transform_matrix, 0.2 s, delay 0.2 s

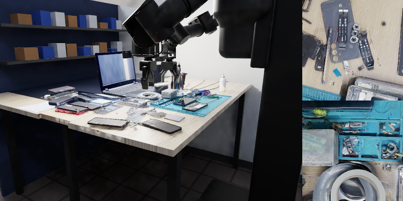R 373 -108 106, 0 1 -100, 100 1 0, 74. L 328 181 135, 0 0 -100, 17 -99 -1, 67. Camera -266 1089 352, 52 -82 -26, -84 -54 0
right matrix: -0.010 1.000 0.001 0.373 1.000 0.010 0.008 -0.108 0.008 0.001 -1.000 0.106; gripper: 0.074
left matrix: 0.985 0.171 -0.003 0.328 0.171 -0.985 0.005 0.181 -0.002 -0.005 -1.000 0.135; gripper: 0.067

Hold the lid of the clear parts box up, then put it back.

right matrix: -0.001 1.000 0.000 0.368 1.000 0.001 0.005 -0.111 0.005 0.000 -1.000 0.077
left gripper: 0.066
